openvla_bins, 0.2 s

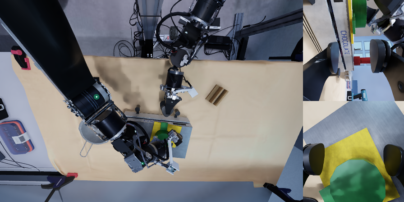R 82 175 517, 59 8 80, -60 71 37, 89. L 54 39 484, -13 94 32, -2 32 -95, 46. Camera 553, -2 32 -95

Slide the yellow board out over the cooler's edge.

129 120 125 128 128 128 254 128 128 128 128 128 128 130
